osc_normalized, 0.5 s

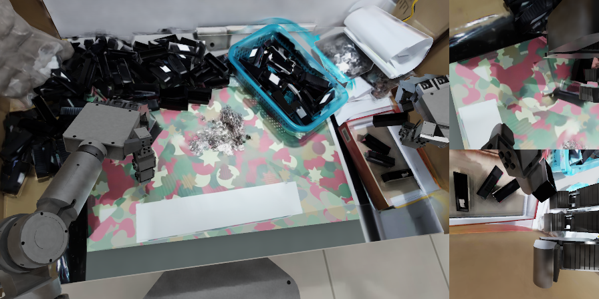R 515 -413 140, 19 -12 -97, -90 37 -22, 17, tips -59 -77 128, -64 -103 127, -35 -109 116, -6 -90 64. L 497 196 68, -40 -14 -91, 88 23 -42, 122, tips -61 50 146, -92 187 128, -71 216 121, -11 105 34. Camera 276 105 655, 34 -17 -92, -12 -98 13

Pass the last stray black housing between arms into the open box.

[0.000, 0.000, 0.000, 0.000, 0.000, 0.000, 0.74, 0.000, 0.000, 0.000, 0.000, 0.000, 0.000, 0.000, 0.000, 0.000, 0.000, 0.000, 0.000, -0.111, -0.072, 0.008, 0.003, 0.036, 0.044, -0.93, 0.000, 0.000, 0.000, 0.000, 0.000, 0.000, -0.004, 0.007, -0.003, 0.000, 0.000, 0.000]
